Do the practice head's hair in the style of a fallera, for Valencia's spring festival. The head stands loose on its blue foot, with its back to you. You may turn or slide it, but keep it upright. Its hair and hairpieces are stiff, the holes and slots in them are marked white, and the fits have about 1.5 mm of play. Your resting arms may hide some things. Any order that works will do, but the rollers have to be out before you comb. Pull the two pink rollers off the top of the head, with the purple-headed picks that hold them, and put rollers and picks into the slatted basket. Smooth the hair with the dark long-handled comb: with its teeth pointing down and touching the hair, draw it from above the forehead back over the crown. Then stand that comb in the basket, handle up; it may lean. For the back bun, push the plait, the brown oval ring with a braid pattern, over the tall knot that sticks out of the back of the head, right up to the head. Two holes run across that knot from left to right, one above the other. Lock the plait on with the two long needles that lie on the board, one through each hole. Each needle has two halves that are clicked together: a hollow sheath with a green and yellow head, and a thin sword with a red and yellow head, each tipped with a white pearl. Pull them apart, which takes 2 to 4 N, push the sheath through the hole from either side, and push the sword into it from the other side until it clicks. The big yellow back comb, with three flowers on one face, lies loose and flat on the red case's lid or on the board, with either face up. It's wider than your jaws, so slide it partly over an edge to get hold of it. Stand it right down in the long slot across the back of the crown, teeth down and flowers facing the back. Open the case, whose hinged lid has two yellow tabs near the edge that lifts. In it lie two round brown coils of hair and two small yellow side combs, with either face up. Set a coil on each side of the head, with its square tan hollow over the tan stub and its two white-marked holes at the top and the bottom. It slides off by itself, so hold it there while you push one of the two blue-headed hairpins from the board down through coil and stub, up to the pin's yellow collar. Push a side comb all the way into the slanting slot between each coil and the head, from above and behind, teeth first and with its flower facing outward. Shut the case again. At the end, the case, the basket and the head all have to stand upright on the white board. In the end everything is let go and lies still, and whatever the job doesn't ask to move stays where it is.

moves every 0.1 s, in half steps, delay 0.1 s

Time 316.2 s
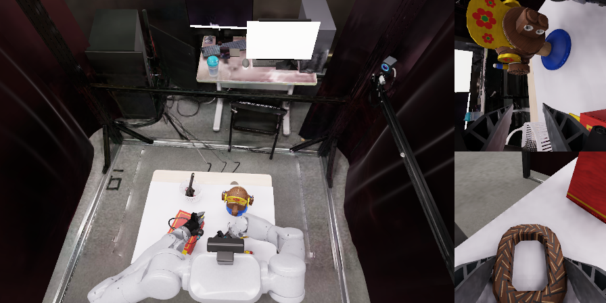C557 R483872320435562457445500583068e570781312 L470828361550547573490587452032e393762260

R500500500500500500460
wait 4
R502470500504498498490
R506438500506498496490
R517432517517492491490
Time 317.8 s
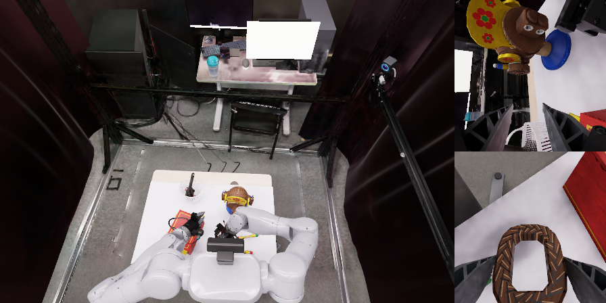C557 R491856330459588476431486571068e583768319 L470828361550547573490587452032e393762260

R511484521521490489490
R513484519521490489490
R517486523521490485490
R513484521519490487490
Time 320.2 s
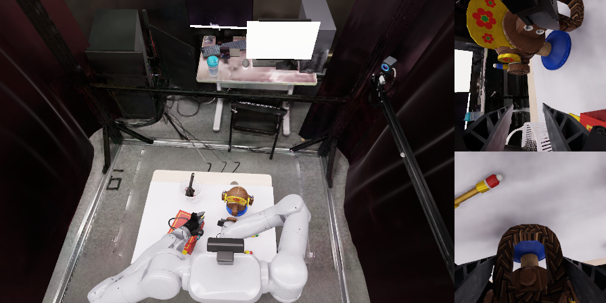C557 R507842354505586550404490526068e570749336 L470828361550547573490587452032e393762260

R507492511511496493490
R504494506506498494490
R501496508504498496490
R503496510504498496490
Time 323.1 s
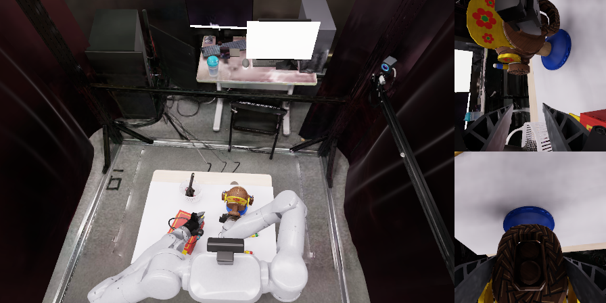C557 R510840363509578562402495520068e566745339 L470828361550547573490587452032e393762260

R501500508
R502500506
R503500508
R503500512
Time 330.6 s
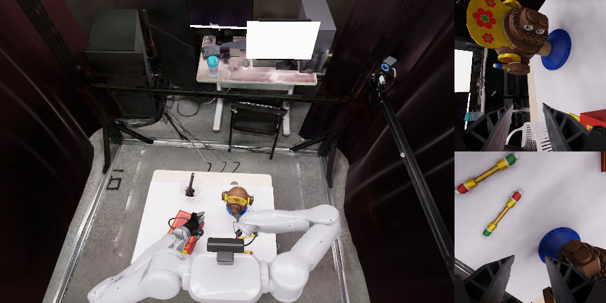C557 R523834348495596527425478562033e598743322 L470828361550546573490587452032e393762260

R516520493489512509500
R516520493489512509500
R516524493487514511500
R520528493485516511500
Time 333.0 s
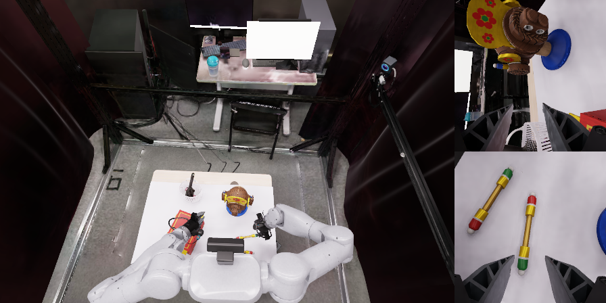C557 R539857344460591495473493596033e608751304 L470828361550546573490587452032e393762260

R504510496496504504500
R504510498496504504500
R502508498496504504500
R500508496496504506500
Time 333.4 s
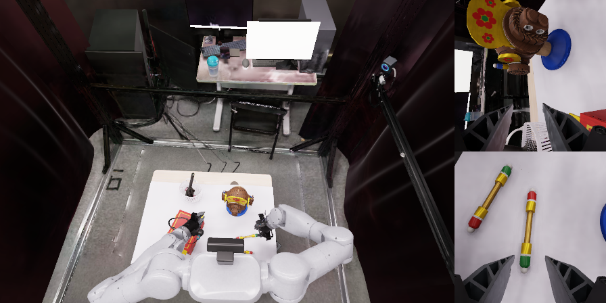C557 R540859344457590494476495597033e608751304 L470828361550546573490587452032e393762260

R502508496496504506500
R502510496494506504500
R502508496494506504500
R500508496496504504500
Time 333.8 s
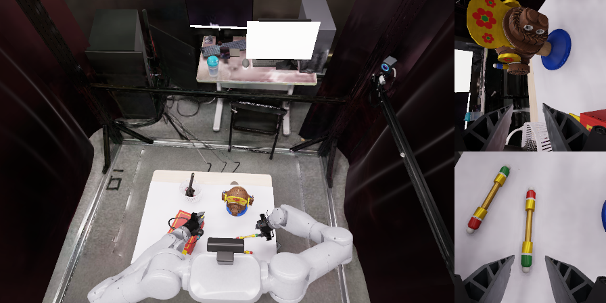C557 R541860344454589493480497598033e608752303 L470828361550546573490587452032e393762260

R502510496496504504500
R500508496496504506500
R502508496496504506500
R500506496
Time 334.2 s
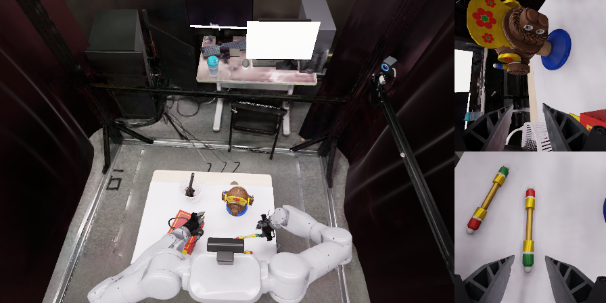C557 R542861344452587492483499598033e607753303 L470828361550546573490587452032e393762260

R498504496
R496502496
R496500496
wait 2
R496508498
R494516498
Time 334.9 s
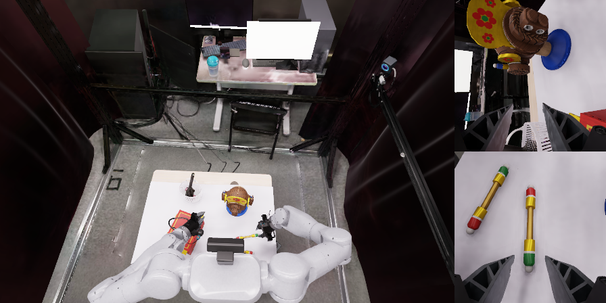C557 R542862344451587492483500599033e607754303 L470828361550546573490587452032e393762260

R494518498
R496518498
R496516498
R496516498
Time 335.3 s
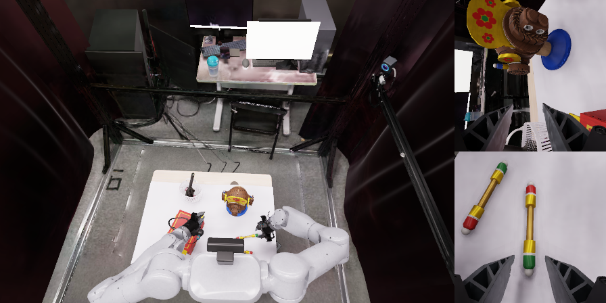C557 R541865344451587492484500599033e606755304 L470828361550546573490587452032e393762260

R496514498
R498512498
R498512498
R498508498
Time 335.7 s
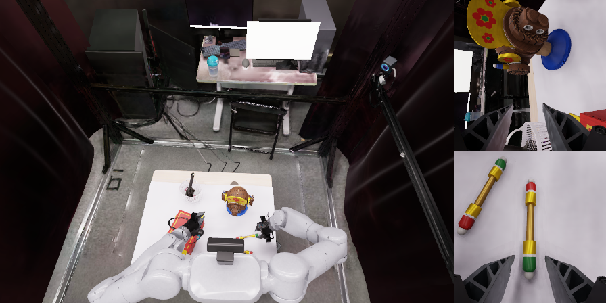C557 R541867344451587492484500599033e605757305 L470828361550546573490587452032e393762260

R498508498
R498510500
R498510498
R498510498
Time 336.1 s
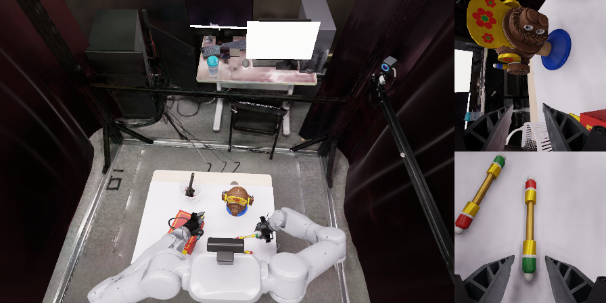C557 R540869343451587492484500599033e604757305 L470828361550546573490587452032e393762260

R500512498
R500512498
R498512498
R498510500
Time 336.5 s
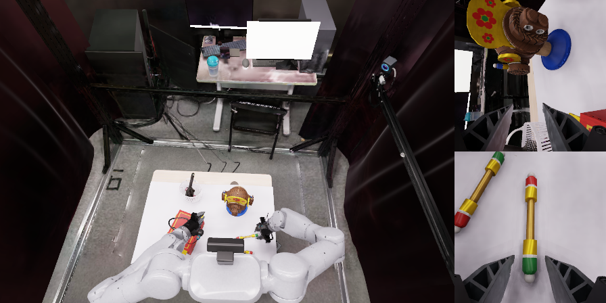C557 R540871343451587492484500599033e603758305 L470828361550546573490587452032e393762260

R498510500
R500506498500500500467
R500504498500500500467
R500502498500500500482
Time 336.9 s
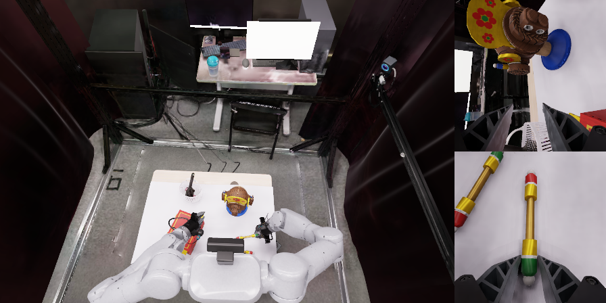C557 R540872343450586492484500599017e602759306 L470828361550546573490587452032e393762260

R500502500500500500486
R500502500500500500486
R500502500500500500486
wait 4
R500492498 L510504495
R500482498 L521508491
R500474500 L529510488
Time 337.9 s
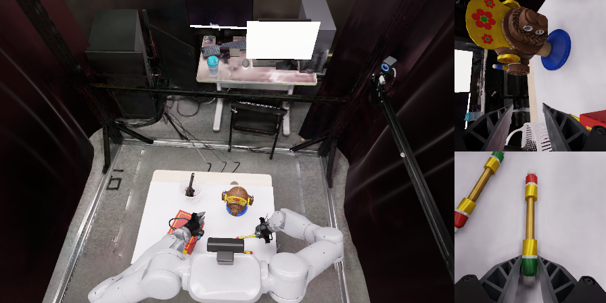C557 R540871343450586492484500599016e603759305 L471828361549546573490587452032e394763260

R502474504 L529510490
R500472504 L529510490
R500474504 L525508492
R498476506506502500490 L523508491
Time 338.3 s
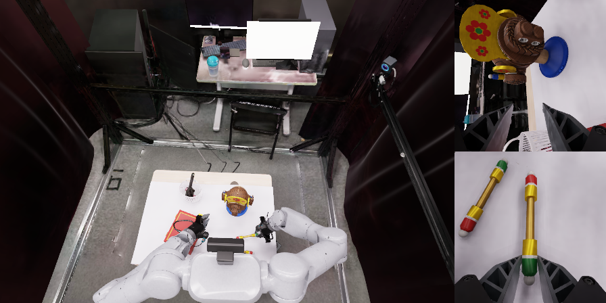C557 R540866343451587491483500599016e605756304 L476830359550546573490587452032e396767259

R495478508510502501490 L525510490
R496480506512502501490 L527512490
R496480506512504499490 L527510490
R496478504512504499490 L527510490498498500500
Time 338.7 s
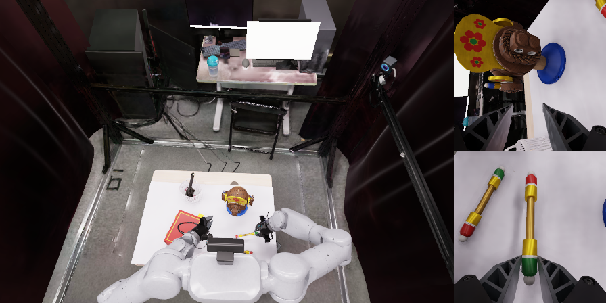C557 R539862344451587499486493599016e608753302 L482832357550546573490587452032e400770258

R496480504512502501490 L525510490
R496486504512502501490 L527510490
R496490504512502499490 L527510492
R494490502512504499490 L527510490
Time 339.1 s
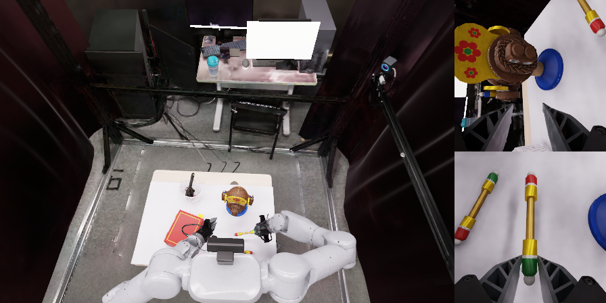C557 R538859345451587507487485598016e610752299 L486834355549547574490587451032e402773257

R494490502512504501490 L527510490
R494492500512502501490 L527510490
R494494502512502501490 L525510492
R488488503520506499490 L514506495
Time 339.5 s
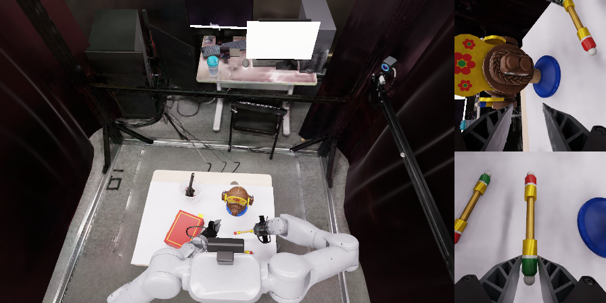C557 R536857346451586516489476597016e611751297 L491836353549547574490587451032e405776257

R484484507530508498490 L504502498
R480482501534508500490
R480484501534508500490
R480484499532508500490
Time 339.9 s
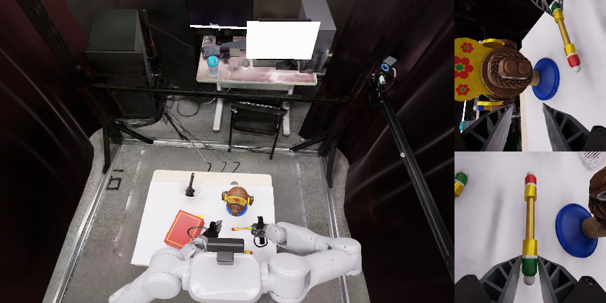C557 R533854349453580538495454589016e612751293 L493836352549547573491587451032e406776257

R478482501532508500490
R476484500532508500490
R474484500532506500490
R480492495518502501490
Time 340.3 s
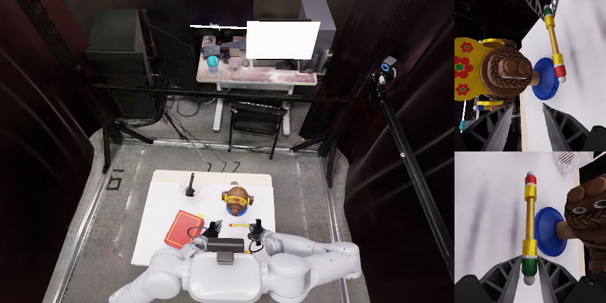C557 R530850352457568560500433574016e612754291 L492836353549547573491587451032e406776257

R482494495516502501490
R486486505524506500490
R484490501520506501490
R482492499518504501490
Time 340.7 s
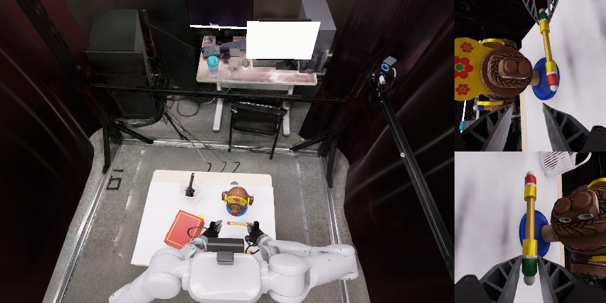C557 R527847353460557571502423563016e610758290 L492836353549547573490587451032e406776257

R486492503520504499490
R486492501518504501490
R488492501516502501490
R488492501514502501490
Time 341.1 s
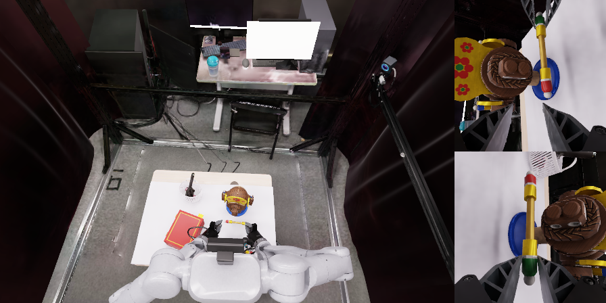C557 R525846353462547580504415552016e607763289 L492836353549547573490587451032e406776257

R490494503514504499490
R490494503514504499490
R488494501512502501490
R490492501512502501490
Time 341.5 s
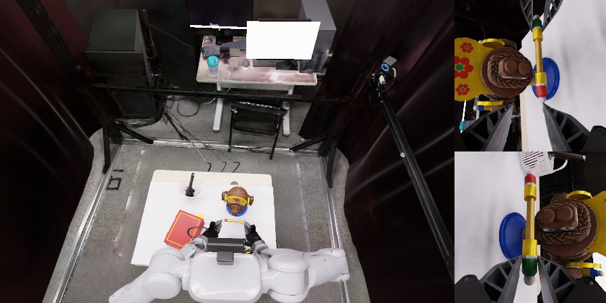C557 R524844354464539585505410544016e605767289 L492836353549547573490587451032e406776257

R492492503512502501490
R492494503510502501490
R492494503510502501490
R492492503512502501490
